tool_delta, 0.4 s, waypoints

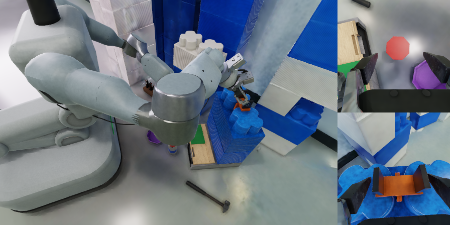R 355 567 524, 70 71 3, 7 -2 -100, 97. L 21 851 496, -5 90 -42, -99 0 12, 79. Camera 1022, 0 79 62, 100 0 0

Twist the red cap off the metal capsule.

R500500500500500500501 L499496545498499505501
